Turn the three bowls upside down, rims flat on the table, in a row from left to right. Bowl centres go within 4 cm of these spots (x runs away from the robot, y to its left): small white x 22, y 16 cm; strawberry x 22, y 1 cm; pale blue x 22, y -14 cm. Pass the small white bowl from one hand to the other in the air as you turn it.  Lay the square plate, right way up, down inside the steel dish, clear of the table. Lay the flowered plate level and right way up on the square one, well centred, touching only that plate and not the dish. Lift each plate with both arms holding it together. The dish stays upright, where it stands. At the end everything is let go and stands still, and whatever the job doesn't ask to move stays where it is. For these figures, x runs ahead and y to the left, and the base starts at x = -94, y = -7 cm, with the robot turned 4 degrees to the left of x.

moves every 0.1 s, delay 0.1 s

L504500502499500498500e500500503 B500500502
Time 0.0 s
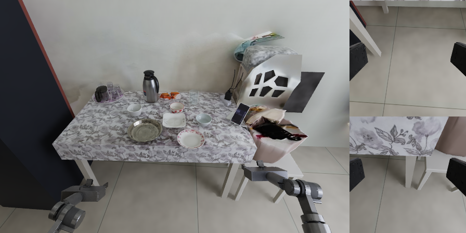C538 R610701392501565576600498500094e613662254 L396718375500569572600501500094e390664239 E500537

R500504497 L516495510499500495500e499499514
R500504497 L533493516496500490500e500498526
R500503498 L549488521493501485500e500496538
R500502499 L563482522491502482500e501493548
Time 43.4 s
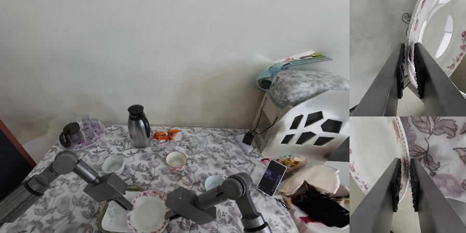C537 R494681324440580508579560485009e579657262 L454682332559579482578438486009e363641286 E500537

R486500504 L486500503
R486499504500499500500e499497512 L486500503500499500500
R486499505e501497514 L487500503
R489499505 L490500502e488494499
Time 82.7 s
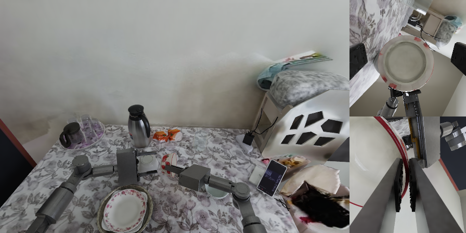C537 R491662369411516543456444430006e573656258 L478672384595511529497410544094e396650284 E500537

Re512503501 L504499500
Re514504502 L503499499
L503500499
L504500499
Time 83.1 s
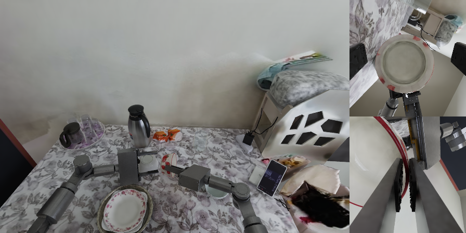C537 R491662369411516543455444430006e576656258 L480672383595511529498410544094e396650284 E500537

L504499499
L502500500
Re510503501
Re509502501
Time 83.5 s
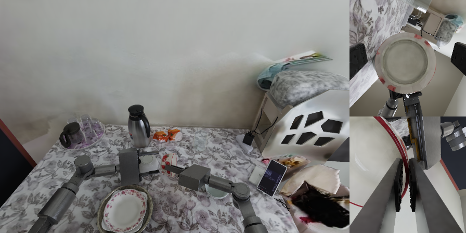C537 R491662369411516543456444430006e576656258 L481672383595511529498410544094e397650284 E500537

hold
hold
hold
hold
hold
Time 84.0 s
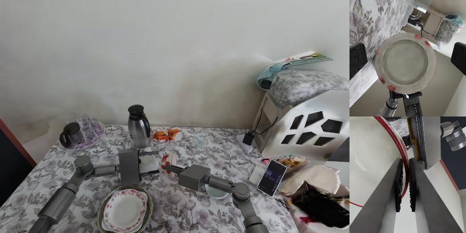C537 R491662369411516543456444430006e578657258 L481672383595511529498410544094e397650284 E500537

hold
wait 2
L503500499
L505501498
L506501498500500499500
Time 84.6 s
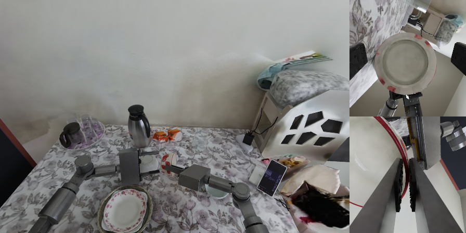C537 R491662369411516543456444430006e578657258 L481672383595511529498410544094e397650284 E500537

L505501498
L503500499
L503500499
L504500499
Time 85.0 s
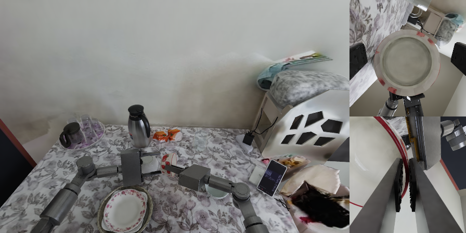C537 R491662369411516543456444430006e578657258 L483672382595511529497410544094e399651283 E500537

L504500499
L504500499
L504500499
L504500499
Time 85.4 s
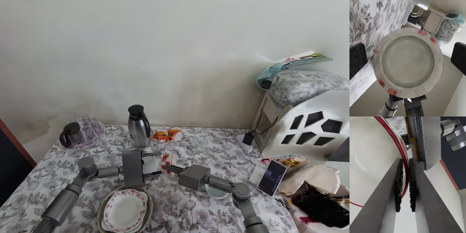C537 R491662369411516543456444430006e578657258 L485672382595511529497410544094e400651283 E500537

L502500500
L502500499
L503500499
L504500499e497499502
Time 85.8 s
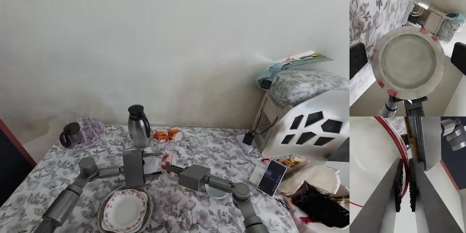C537 R491662369411516543456444430006e578657258 L486672382595511529497410544094e400651282 E500537

L503500500e496499502
L502500499
L503500499
L503500499
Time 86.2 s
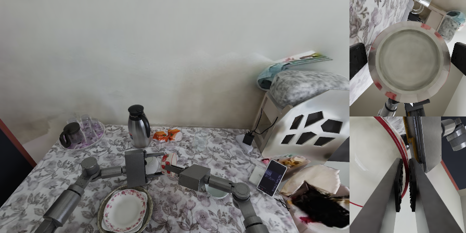C537 R491662369411516544456444430006e578657258 L488672381595510528497410544094e400651282 E500537

L502500500
L501500500499500499484
L500499500500500499484
L500500500500500500486
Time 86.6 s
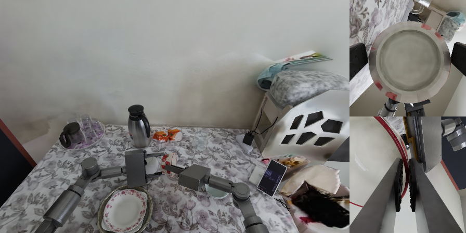C537 R491662369411516544456444430006e578657258 L488672381595510529497410544093e400651282 E500537

L500500500500500500486
L500500500500500500486
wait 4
R500500500500500500516
R500500500500500500516
R500500500500500500506
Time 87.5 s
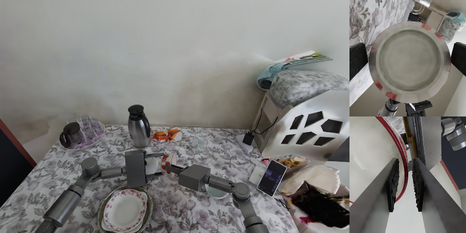C537 R491662369411516544456444430018e578657258 L488673381595511528497410544093e400651282 E500537

hold
hold
hold
R504499498
R508498497
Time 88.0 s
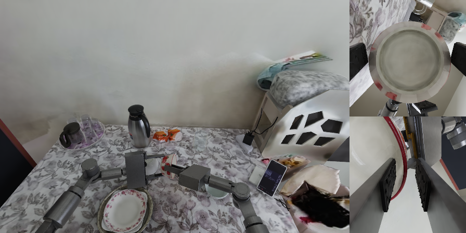C537 R492661370411516544456444430021e578657258 L488674380595511528497411545093e400652282 E500537

R511497496
R513497495
R513497494 L500500501500501501490
R510498495
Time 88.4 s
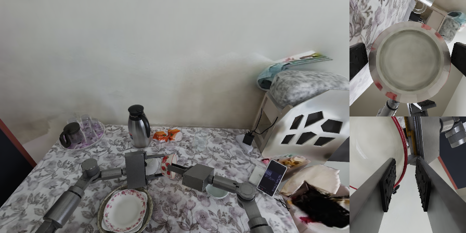C537 R496660368411516544455445429021e581658257 L488673380595511528497411545093e400651282 E500537

R510500495500498495517 L501499504504502505490
R512501495501496490517e522502511 L503499506507504510490
R513503495502495487506 L503498509507504512490
R513504494501495487500 L502498509507504513490
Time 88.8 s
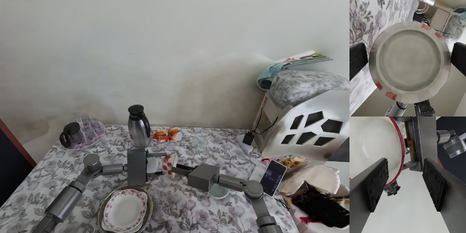C537 R501660366412523541453449428038e587659259 L490673382595518525507408539093e399650286 E500537

R513503495501496487500 L502498509508505513490
R513503495502495487500 L502498509508505512490
R513503495502495487500 L503498509507504512490
R513504495501495487500 L503499508507504512490
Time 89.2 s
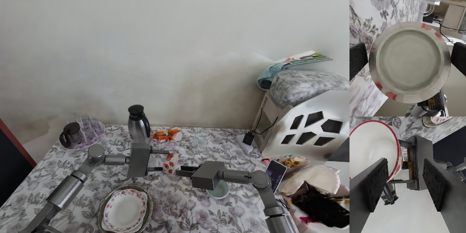C537 R506661363415539535450460423038e594658265 L491672386592532522526408528093e397646292 E500537

R513504494501495488500 L503500508508505512490
R514503495502496488500e501496513 L503500508508504513490
R513504495502495487500e497495513 L503500508507504513490
R511503494501495488500 L503500508507505512490
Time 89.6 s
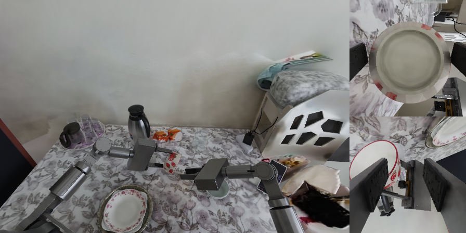C537 R511663360421554530449471419038e598656272 L492673388586546521544412517093e397642298 E500537

R512502495501496488500 L503501508507504512490
R513504495501495487500 L503501507508504512490
R513504495501495487500e495494514 L503502507508505512490
R513503495501496488500e491495511 L503502507507504513490
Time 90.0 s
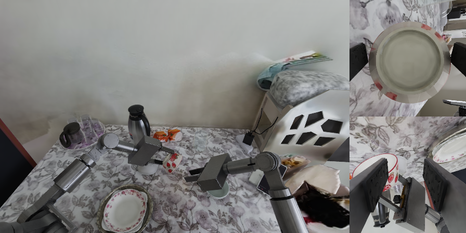C537 R517664358431567526451482415038e599653279 L492674392578559521560420504093e398637304 E500537

R511502494501495488500 L503501507507504513490
R513503495502495488500 L503502506508505512490
R513503495502495488500 L503503506508504512490
R513504495501495487500e492494511 L503503505507504512490
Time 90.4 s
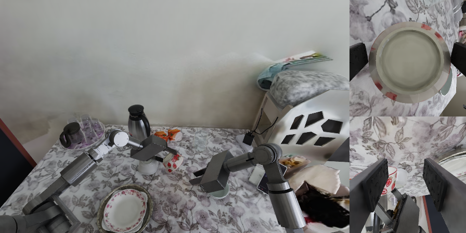C537 R522666356442578523454491411038e598651284 L494675394568570523573432492093e400633309 E500537

R513503495501495487500e489494511 L503504504507504512490e505488512
R511503494501496488500 L503504505508504513490
R513503495501496488500 L503504505508504513490
R513503495501495487500 L503504504507504512490
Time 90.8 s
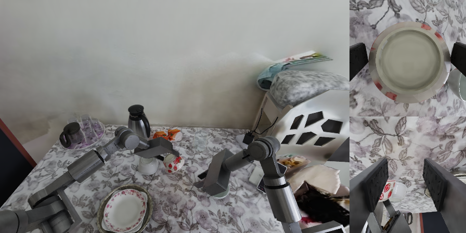C537 R527667353456588520460501408038e596648289 L496677395556578527583448481093e403629313 E500537

R513503495502495487500 L503505503507505512490
R513503495502495488500e496495508 L502505504508504513490
R513504495501495488500e495495508 L502505503508504512490
R512504495501496488500 L503505502507504512490
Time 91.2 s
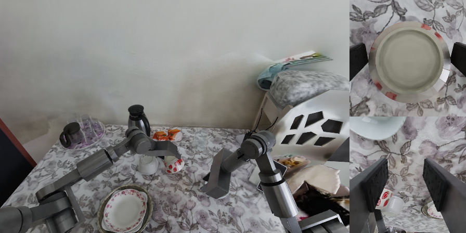C537 R533669351472594519468510406038e596645294 L497679396544584533589465471093e408627315 E500537

R512503495501495487500 L502506502507504513490
R513503495501495487500 L502506503508504513490
R513503495501495488500 L502506502508504512490
R513504495501495488500 L502506501508504512490
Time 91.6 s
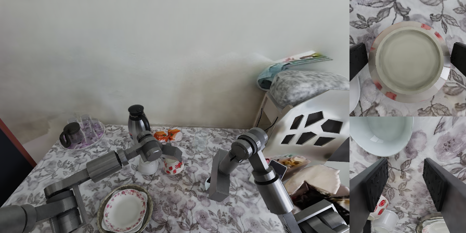C537 R539671349488597519477516404038e595643298 L498682396530587539591485462093e414625316 E500537

R512504495502496487500 L501507502506503510490e519506491
R513504495502496487500 L501508502504503507490e519509489
R513504495501495488500 L501509501502501503490
R513504495501495488500 L500509501
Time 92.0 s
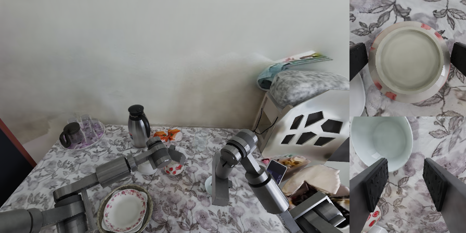C537 R544673346505598521487522403038e594641301 L500685397522587545590499457093e420626314 E500537

R512504495501495488500 L499505502
R511504495501495488500 L498502502
R507502497501497492500 L498500501e505504495
R506502498501498493500 L498499501e506504494
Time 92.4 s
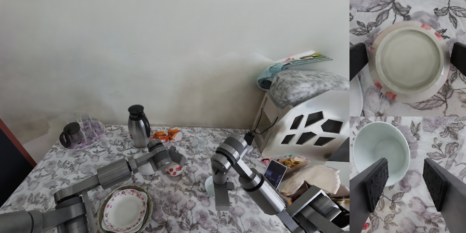C537 R549674344520595524498525403038e594639303 L500686397522586546590500457093e421627313 E500537

R508503497501497492500
R508503497500497492500 L498500502
R507503498500498493500
R507503498501498493500
